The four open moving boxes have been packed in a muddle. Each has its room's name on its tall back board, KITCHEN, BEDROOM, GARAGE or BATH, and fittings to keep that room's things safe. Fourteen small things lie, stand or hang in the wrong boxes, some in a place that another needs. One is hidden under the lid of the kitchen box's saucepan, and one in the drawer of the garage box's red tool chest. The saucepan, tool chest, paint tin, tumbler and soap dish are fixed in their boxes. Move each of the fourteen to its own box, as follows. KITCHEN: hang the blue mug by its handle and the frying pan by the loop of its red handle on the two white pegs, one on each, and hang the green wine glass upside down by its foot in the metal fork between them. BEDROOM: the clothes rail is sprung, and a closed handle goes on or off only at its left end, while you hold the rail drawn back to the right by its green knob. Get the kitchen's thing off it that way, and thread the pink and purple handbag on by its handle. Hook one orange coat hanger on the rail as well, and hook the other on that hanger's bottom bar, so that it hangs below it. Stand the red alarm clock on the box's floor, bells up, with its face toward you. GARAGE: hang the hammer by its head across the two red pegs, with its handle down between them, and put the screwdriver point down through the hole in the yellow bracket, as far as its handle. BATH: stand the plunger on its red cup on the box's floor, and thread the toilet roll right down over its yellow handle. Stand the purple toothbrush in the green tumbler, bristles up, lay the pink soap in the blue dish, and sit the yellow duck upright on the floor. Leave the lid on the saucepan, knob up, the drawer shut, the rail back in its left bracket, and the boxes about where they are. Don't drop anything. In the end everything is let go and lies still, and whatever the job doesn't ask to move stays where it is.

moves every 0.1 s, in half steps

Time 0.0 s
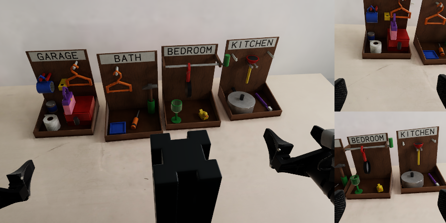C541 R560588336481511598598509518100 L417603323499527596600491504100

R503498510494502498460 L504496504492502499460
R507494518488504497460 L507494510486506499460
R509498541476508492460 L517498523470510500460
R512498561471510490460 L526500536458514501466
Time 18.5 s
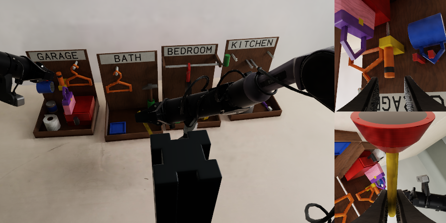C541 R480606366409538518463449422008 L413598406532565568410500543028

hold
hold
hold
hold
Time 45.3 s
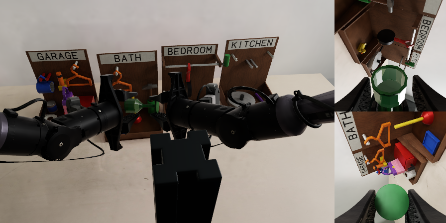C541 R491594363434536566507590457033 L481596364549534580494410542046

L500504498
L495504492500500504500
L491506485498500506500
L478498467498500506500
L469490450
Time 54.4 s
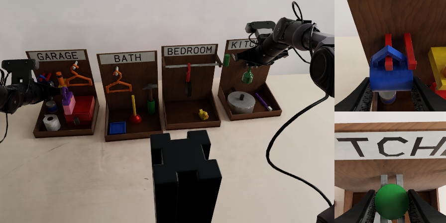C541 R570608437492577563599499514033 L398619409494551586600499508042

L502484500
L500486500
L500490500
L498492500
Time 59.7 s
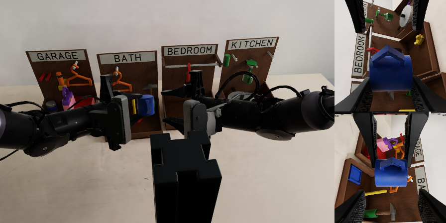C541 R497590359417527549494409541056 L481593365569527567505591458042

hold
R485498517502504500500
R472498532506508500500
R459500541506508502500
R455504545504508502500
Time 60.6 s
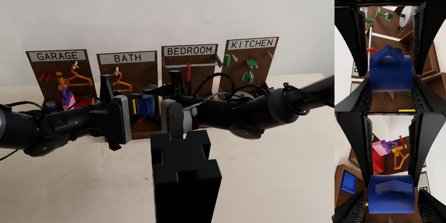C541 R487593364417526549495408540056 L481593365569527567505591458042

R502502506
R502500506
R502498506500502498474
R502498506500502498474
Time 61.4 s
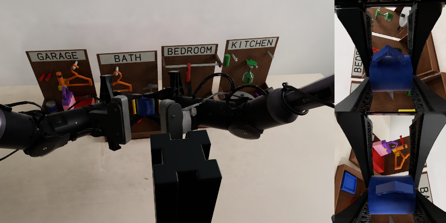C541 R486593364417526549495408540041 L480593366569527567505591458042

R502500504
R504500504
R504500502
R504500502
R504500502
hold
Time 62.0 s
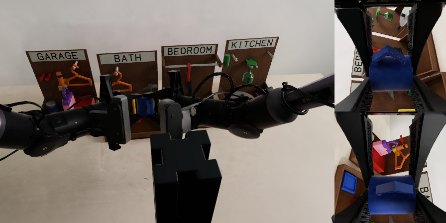C541 R486593364417527549495409540041 L480593366569527567506591458042

hold
hold
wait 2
L500502498500502502514
L500502498500502502513
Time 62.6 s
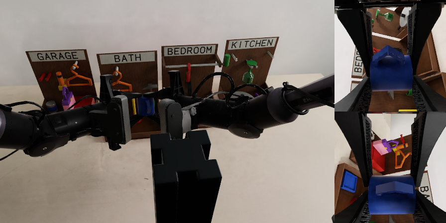C541 R487594364418528550494409540041 L481593365569527567505591458049

L500502500500500500508
R494494496
R494494496
R494494496
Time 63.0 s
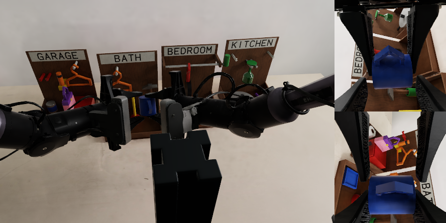C541 R487594365419528551493409541041 L481593365570527567505591458053

R494494496
R494494496
R496496496 L484500495498498500500
R496498498 L469500488496494500500
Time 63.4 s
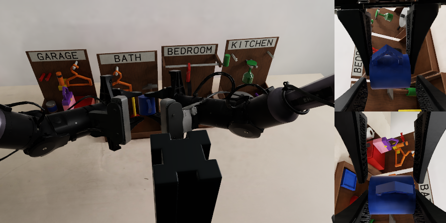C541 R487593365418527550494409540041 L480593365569527567505590458053

R496500498 L456498471494494502500
L446494461496496504500
L435496454490490497500
L425500453486484493500
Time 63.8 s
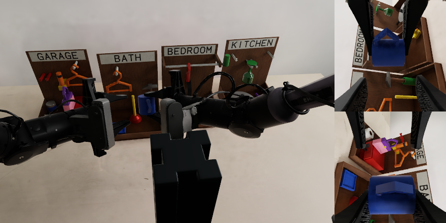C541 R487593365418527550494408540041 L471592359567528569509589455053

L414506464475466480500
L405512478468454470500
L401518486466446462500
L399518488467442458500
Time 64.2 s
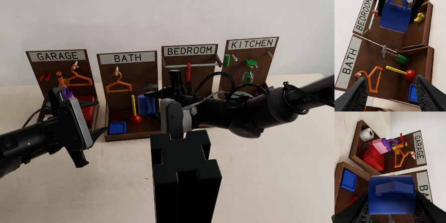C541 R487593365418527550494408540041 L456593355554529579534578448053

R529502512494512500490 L399518488469442454500
R557504522490524501490 L399518488471442452500
R593504546482544501490 L401520486473442452500
R622504570476560500490 L403520484475444452500
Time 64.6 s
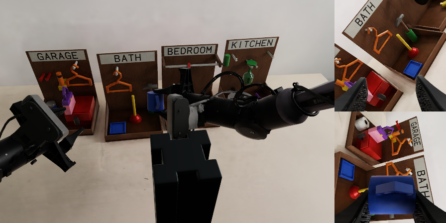C541 R495592369424528559501410544041 L440596352534530589569557454053

R639518581466568500490 L405520484477444450500
R647532580460570499490 L407520484481444449500
R652536574458572503490 L409514486485442447500
R650530572459572507490 L408508490489442447500
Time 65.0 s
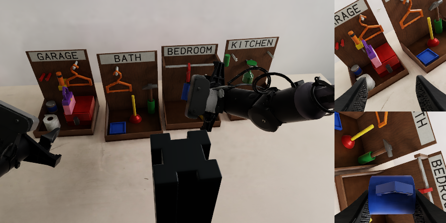C541 R517597381451542577520420557041 L426599350514531594592530477053

R648520572463570514490 L410508490491444447500
R644518569463568516490 L412510490491446449500
R644518567463568522490 L437510490492460461500
R642524563462566524490 L458508491496472474500
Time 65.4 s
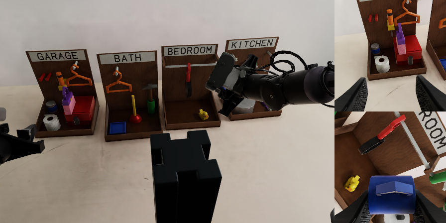C541 R539598394477553582550434557041 L413601348495534594600505503053

R642528561462566528490 L480504495499486486500
R640528561464564532490 L490500495500494494500
R638526561466562538490 L496500496
R638526561467560540490
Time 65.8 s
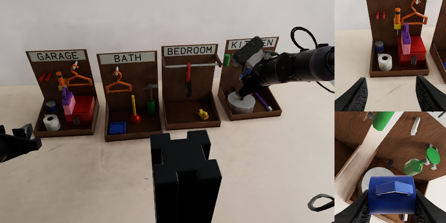C541 R562601406496565576579455542041 L412601348493534594600500508053

R634526565471554544490
R632526567473552546490
R615526576479544549490
R599526584483538551490
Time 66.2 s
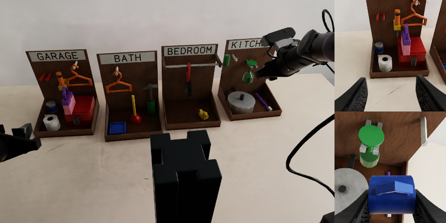C541 R583604420499573569596481521041 L412601348493533594600500507053

R555524574487522541490 L500504498
R518520559492510534490 L500504498
R498514530493502520490
R493508510495500510490
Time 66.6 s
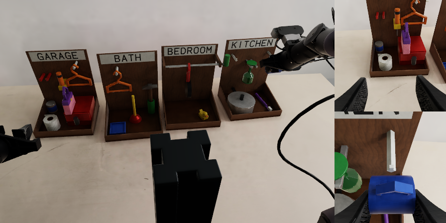C541 R588608430493574567599497514041 L412601347493534594600500507053

R498504496496500504490
R500502494
R500502494
R500502494
R502500496
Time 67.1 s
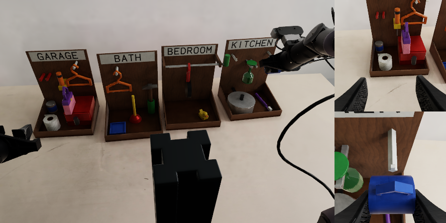C541 R587608430492575566599498514041 L412601347493534594600500507053

R502500496
R504500498
R504500498
hold
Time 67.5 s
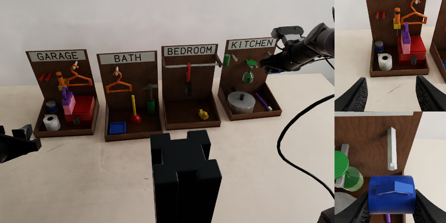C541 R587608429492575566599499514041 L412601347493534594600500507053

hold
hold
hold
R494500506498498498490 L525494520500508500480
R489500509498496496490 L550488537502518502480
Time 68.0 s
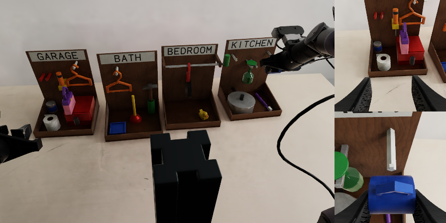C541 R588608430492575566599499514041 L414601348495534594600500505039

R489500513 L589494556502528502490
R491502515498498500490 L614504569500534502500
R491504509 L630510574500532504500
R490504505 L637512577500528506500
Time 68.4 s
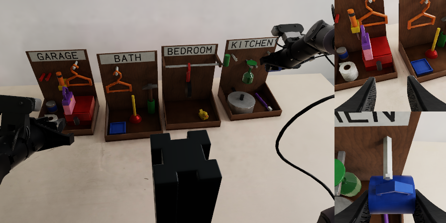C541 R588607432492575565599499514041 L433604358513538591599502485034

R490504501 L638516575503520508500
R490504501 L638516575507514508500
R492504501 L636516575509508511500
R492504501 L636516575511504513500
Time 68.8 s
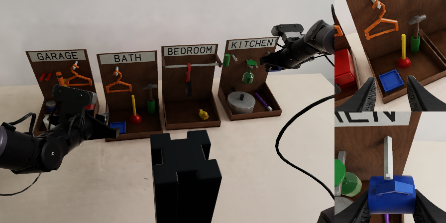C541 R588607432492575565599499514041 L456608370520539590597507475034

R492504501 L636516573515498513500
R494502502 L634518571517492511500
L632518571519486509500
L630518568520482507500
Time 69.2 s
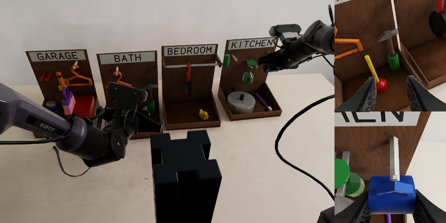C541 R586608432491576565599499515041 L479613382516533593597515479034

L626518566520476501500
L624518564520474497500
L613518557516472493500
L603518551515470489500
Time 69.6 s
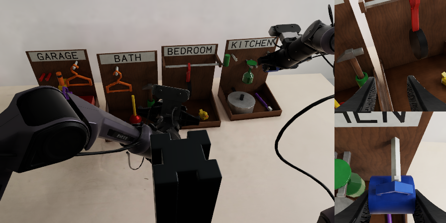C541 R586608432491576565599499515041 L500617393504523597599514493034

L587518546513472483500
L576516541511474481500
L552512531507480480500
L533506522503484484500
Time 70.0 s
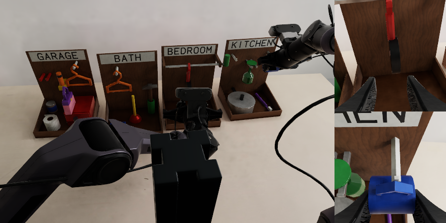C541 R586608432491576565599499515041 L513620400494518598600503506034

L513502511501490490500
L506500502502494496500
hold
hold
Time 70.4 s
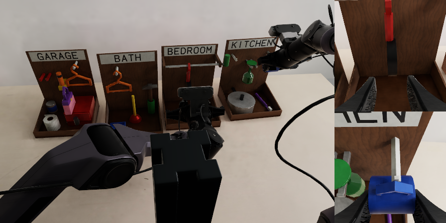C541 R586608432491576565599499515041 L514621401492518598600499509034

hold
L502498498
hold
hold
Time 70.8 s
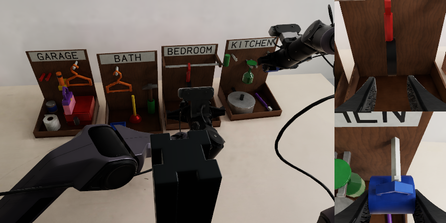C541 R586608432491576565599499515041 L514621401491517598600499509034

hold
hold
hold
R499500510 L490504525500494502500
R499500516 L483506549502488502500
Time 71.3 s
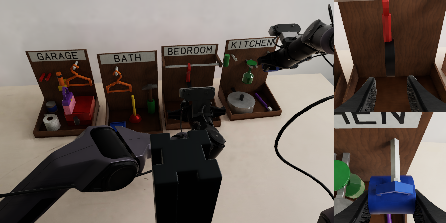C541 R587608433491576565599499515041 L515621402490517598600500510034

R497500516 L481506547502490502500
R495500520 L481510551500494502500
R494500524 L487510549
R494500526 L497510546
